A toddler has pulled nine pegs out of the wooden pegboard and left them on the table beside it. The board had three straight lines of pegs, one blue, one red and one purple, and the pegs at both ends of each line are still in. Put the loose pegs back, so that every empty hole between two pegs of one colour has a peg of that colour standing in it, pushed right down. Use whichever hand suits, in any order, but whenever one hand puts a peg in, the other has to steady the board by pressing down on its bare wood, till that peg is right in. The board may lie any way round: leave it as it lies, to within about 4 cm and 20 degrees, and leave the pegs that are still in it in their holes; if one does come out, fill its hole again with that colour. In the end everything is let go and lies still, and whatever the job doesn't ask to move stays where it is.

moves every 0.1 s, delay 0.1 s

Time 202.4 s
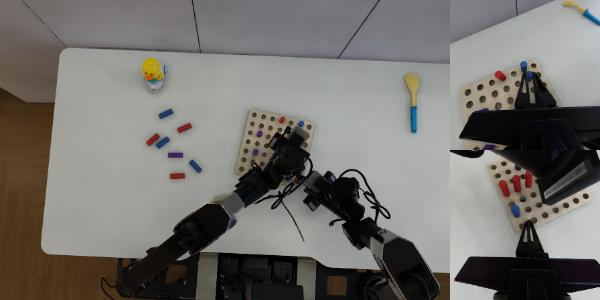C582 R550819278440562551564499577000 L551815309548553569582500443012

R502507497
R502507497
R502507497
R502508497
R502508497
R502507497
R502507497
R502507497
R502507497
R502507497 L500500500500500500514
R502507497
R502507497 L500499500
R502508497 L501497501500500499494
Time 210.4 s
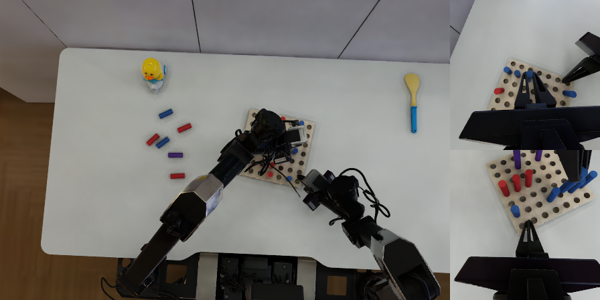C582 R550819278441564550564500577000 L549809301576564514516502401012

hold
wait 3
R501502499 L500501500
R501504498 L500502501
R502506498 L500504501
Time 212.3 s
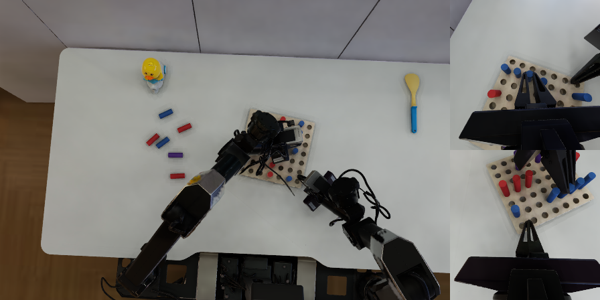C582 R550819278440562551564499577000 L550815302581557513516500401012

R502507497 L497503498
R502507497
R502507497
R502508497
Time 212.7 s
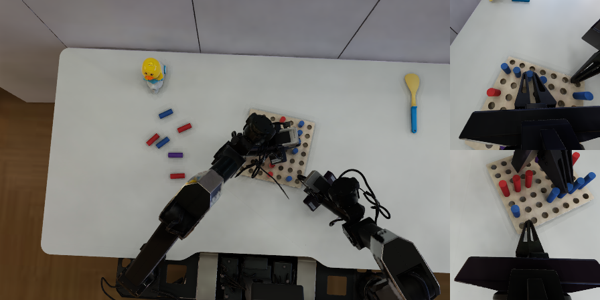C582 R550819278440562551564499577000 L549815302583553514516501401012

R502508497
R502507497
R502507497
R502507497
R502508497
R502507497
R502507497
R502507497
R502507497 L500499501
R502508497
R502508497 L500499501500500500514
R502507497
R502507497 L500499501
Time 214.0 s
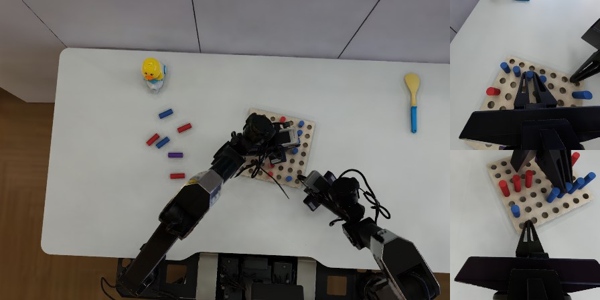C582 R550819278440562551564499577000 L549815301583554514516501401019

R502507497 L501498501501500500494
R502507497 L501496500501500499493
R502508497 L501493500501500499495
R502508497 L501488500502500498500
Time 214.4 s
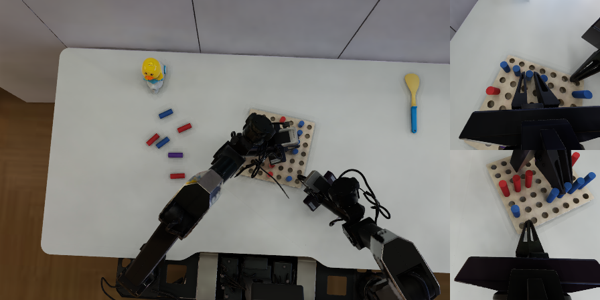C582 R550819278440562551564499577000 L549816301583554514516500401018

R502507497 L501483500503500498500
R501505498 L499481500502499498500
R501503499 L497482500500498498500
R500502499 L488485503491492498500
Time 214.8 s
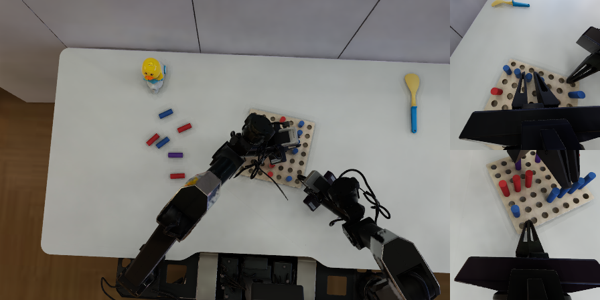C582 R550819278440562551564499577000 L549811301584552515517501401018

R500500500 L480487506483486499500
L467485510474477499514
L459483511467471499514
L452482511464468498508
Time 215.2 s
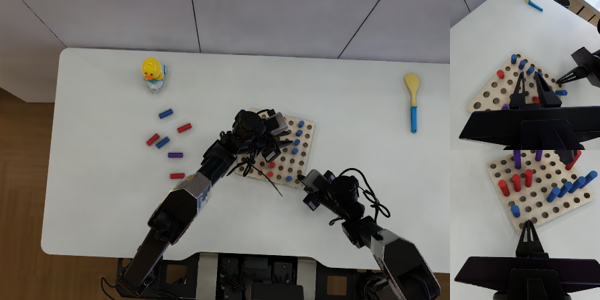C582 R550819278441564550564500577000 L540807303581556518540471413027

L450483512464466497500
L450486511464464496500
L450490510464464495500
L450493509465463495500
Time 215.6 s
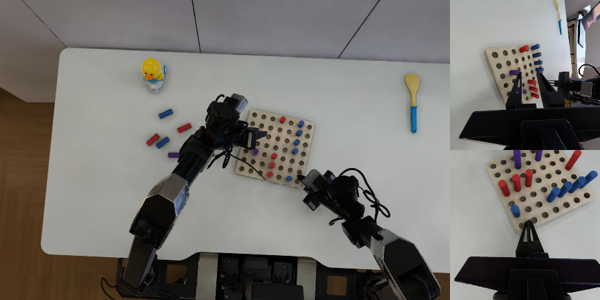C582 R550819278441564550564500577000 L521803307573564523568433470031

L450496509466462494500
L451497507467462493500
L451499506467461493500
L451506505467461493500
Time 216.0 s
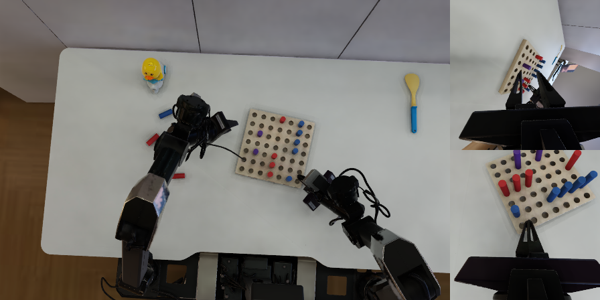C582 R550819278441564550564500577000 L502802310566570527557430544031

L452511505468460493500
L453516504470461493500
L455520503472463493500
L461521502476467494500
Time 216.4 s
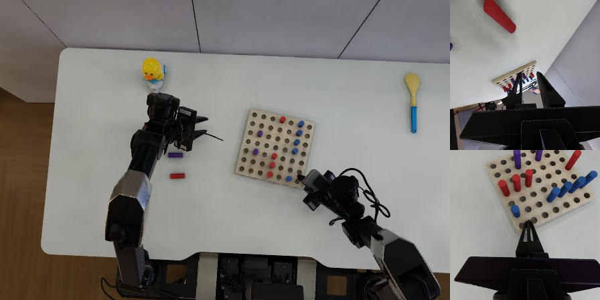C582 R550819278441564550564500577000 L484807311559576528509459591031

L466521501478471494500
L474519500483477495500
L478517500487482497500
L486512500491488498500
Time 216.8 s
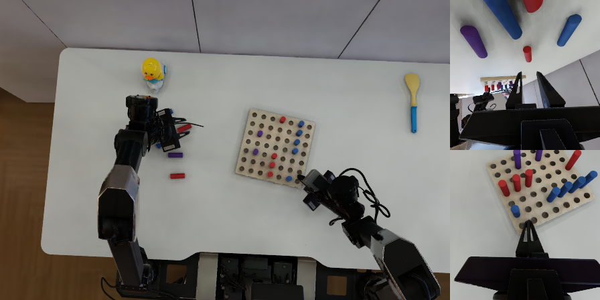C582 R550819278441564550564500577000 L471814312554579528470487595031

L490508501494492498500
L495505500497496499500
L498502500
hold
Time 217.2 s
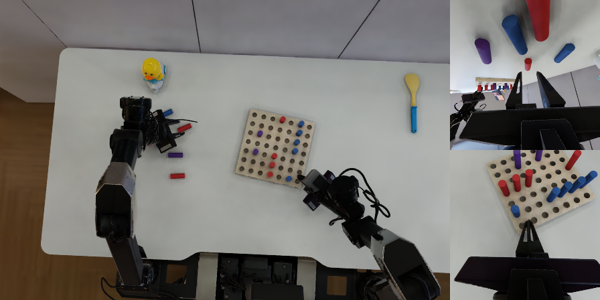C582 R550819278441564550564500577000 L468817312553580527461495592031

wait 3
L500501500
L500503500499499500500
L499507500497499501500
L498512499495499501500
L497514498496499500500
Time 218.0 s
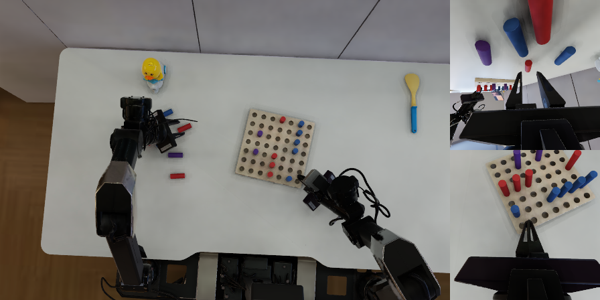C582 R550819278441564550564500577000 L468818311553581526460497592031

L498514499497499500500
L498510499
L499507500
L499503500500500500470
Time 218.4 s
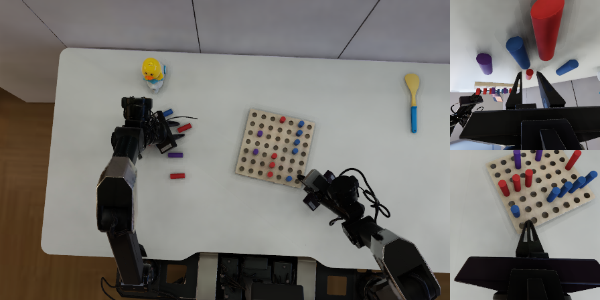C582 R550819278441564550564500577000 L467822311552582524459500591031

L499501500500500500470
L499501500500500500483
L500501500500500500490
L500501500500500500490
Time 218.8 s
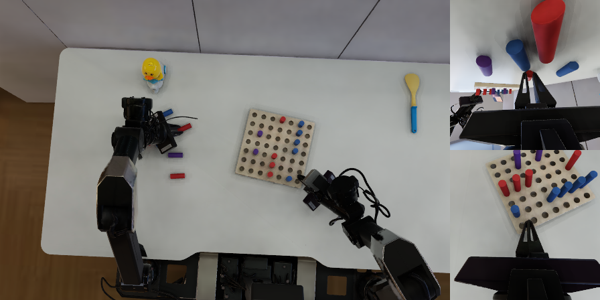C582 R550819278441564550564500577000 L467823311552582524459500591012

L500500500500500500490
L501497500501501501490
L503495500502503502490
L512482501508510507490
L520471501512517511490
L536456503520528515490
L543449505525535519490
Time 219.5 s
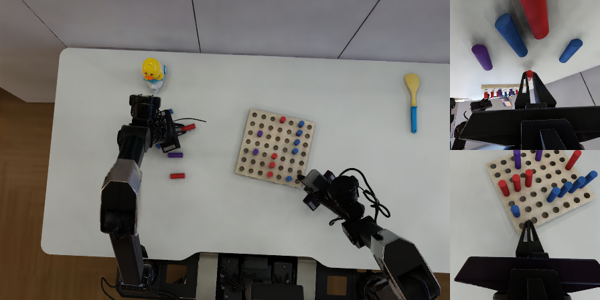C582 R550819278441564550564500577000 L471817311546585524477486596012

L552451504527539520490
L554457503528541521490
L556473501527541523490
L558485500527540523490
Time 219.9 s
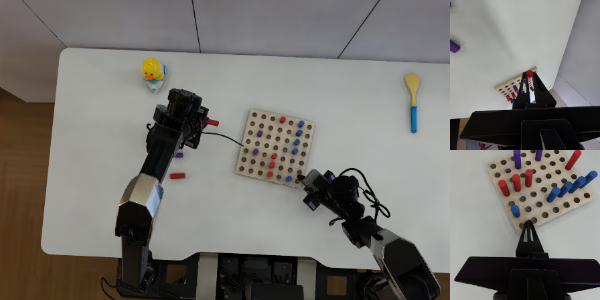C582 R550819278441564550564500577000 L489800314534587535539453579012

L560496498526540524490
L560500497526539524490
L560502496526537523490
L558504495525535523490
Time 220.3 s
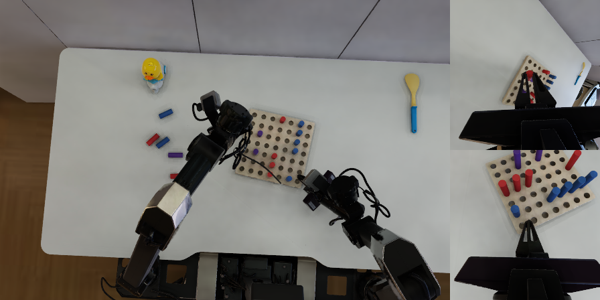C582 R550819278441564550564500577000 L510799314527583550587457524012

L552511493522530521490
L547518492519526518490
L537523492515520515490
L529524493512515512490
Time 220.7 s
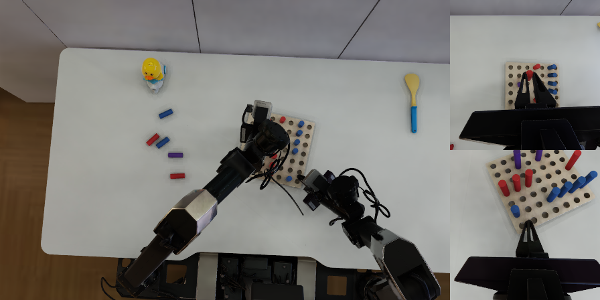C582 R550819278441564550564500577000 L529802313527573563596485476012

L520519495508510508490
L513514496505506505490
L507507498503503503490
L505503498502502501490
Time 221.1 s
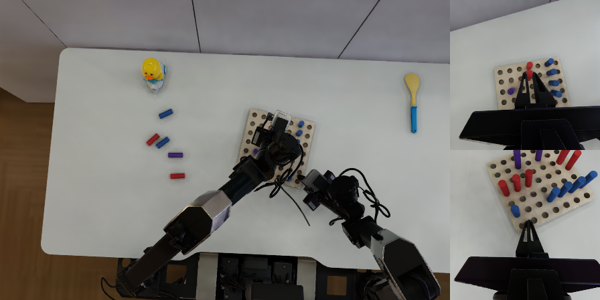C582 R550819278441564550564500577000 L536809312528569567593498463012

L503500499
L502499499
L501498499
L501498499
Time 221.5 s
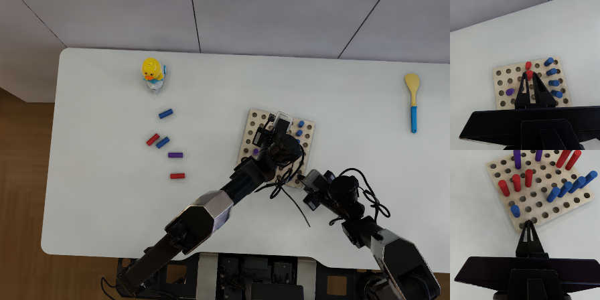C582 R550819278441564550564500577000 L536810311528569567592499462012

L501499499
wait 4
R500502499 L501501500
R501504499 L501502500
R501506498 L502503500
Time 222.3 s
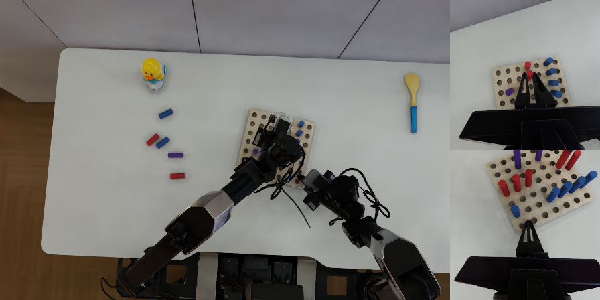C582 R550819278441563550564500577000 L537810311529568567592499462012

R502508497 L502504500499501500490
R502508497 L502506499
R502508497 L501506500
R502508497 L501506501
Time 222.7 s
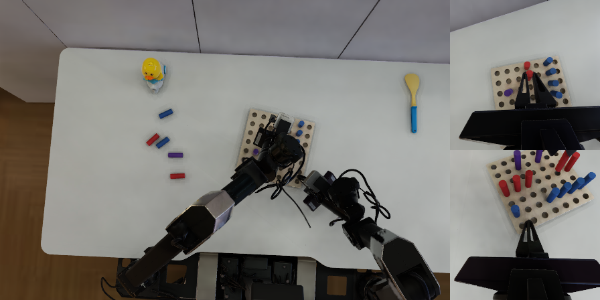C582 R550819278440562551564499577000 L537810311529568567592499461012

R502508497 L501507501499500501490
R502508497 L500508501
R502508497 L501508502
R502508497 L500507501502500499490
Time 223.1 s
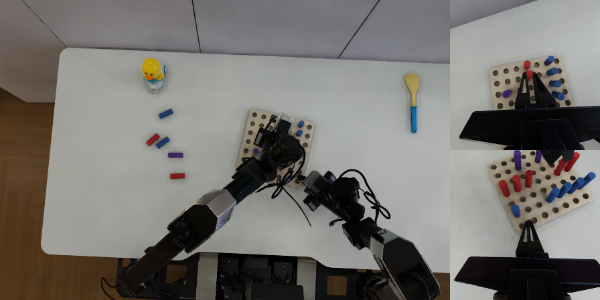C582 R550819278440562551564499577000 L537813312528569567592500461012

R502508497 L499508500504499498490
R502508497 L497508497505499497490
R502508497 L498504496507500495490
R502508497 L498501497505500497490
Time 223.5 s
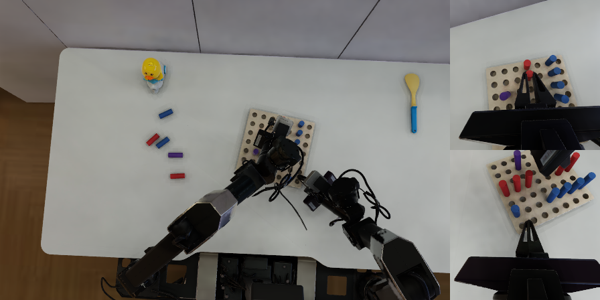C582 R550819278440562551564499577000 L538815312530563571592499462012

R502508497 L498501498
R502508497
R502508497
R502508497
